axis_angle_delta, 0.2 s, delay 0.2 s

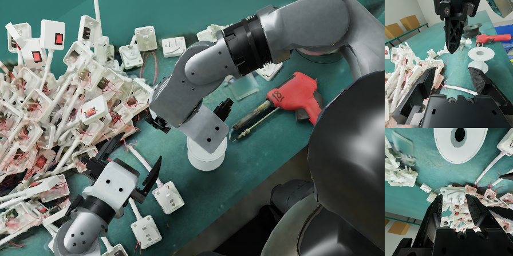R 299 36 113, 32 -8 -94, -25 95 -16, 43. L 274 110 101, 40 -88 -27, -91 -34 -25, 65. Camera 63 165 770, 27 -20 -94, -62 -78 -1

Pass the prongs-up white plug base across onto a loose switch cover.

right position: 0.1 1.3 0.6; rotation: 0.82 0.09 -0.56 0.8; gripper: 3.7
left position: 1.2 -0.5 0.9; rotation: 0.08 -0.57 -0.82 3.9; gripper: 6.6
